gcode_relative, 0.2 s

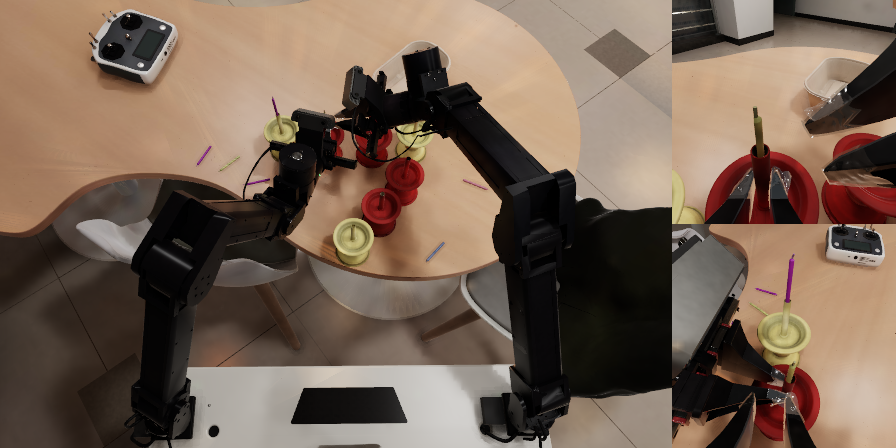R 513 5 149, 16 87 -47, 99 -17 3, 18. L 526 40 96, 92 -28 -26, -29 -96 0, 10. Camera -43 12 902, 41 1 -91, -1 -100 -1

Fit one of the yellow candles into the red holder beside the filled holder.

T1 G91 G1 X-13.6 Y-14.3 Z6.5 A-3.7 B-2.4 C-0.2 S19.5
T2 G91 G1 X0.0 Y0.0 Z0.0 A0.0 B0.0 C0.0 S0.0
